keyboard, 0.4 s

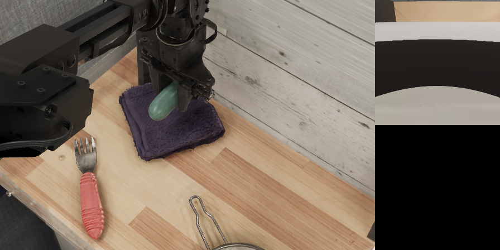R -13 534 448, 0 100 2, 77 2 -63, 24. Camera 596, 0 80 60, 100 0 0

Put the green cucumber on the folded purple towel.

> a3 f13 w7 x14
